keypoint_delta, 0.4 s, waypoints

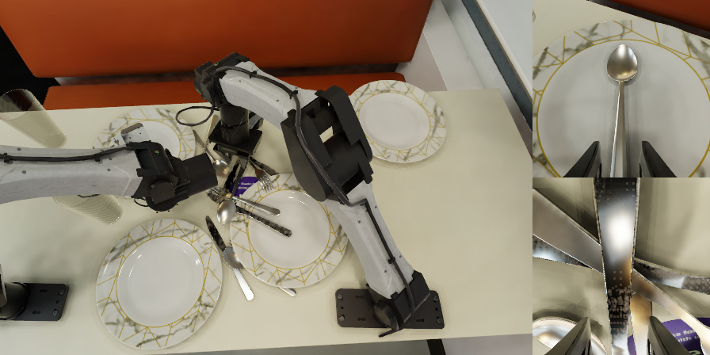R -80 663 366, -5 98 -18, 94 -1 -34, 36. L -276 614 341, -47 56 68, 84 3 55, 25. Camera 688, -2 90 44, 100 2 0

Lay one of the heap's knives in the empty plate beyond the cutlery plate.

R500500500496500502504500498 L502491501499499499506501504
